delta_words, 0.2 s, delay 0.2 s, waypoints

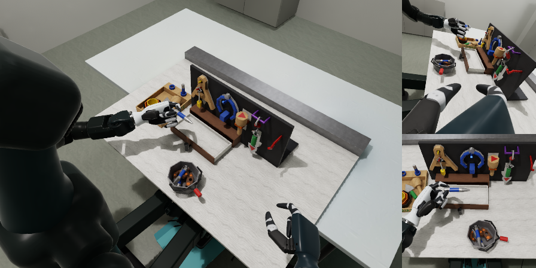R 186 680 308, -46 33 82, 79 -27 55, 23, tips -6 70 200, 0 112 197, -12 80 139, -35 88 135, -57 99 133. L -81 706 677, 70 -48 -52, 67 21 71, 13, tips -15 91 187, -7 157 172, 5 111 123, 28 117 119, 51 127 115. Camera 942, 0 77 63, 100 0 0

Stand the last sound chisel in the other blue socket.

R down 3 tipleft 1 open 6t500501500i500500500r500500500 L left 4 down 2 away 31 tipaway 9 ccw 2 tipleft 3 close 13t500500500
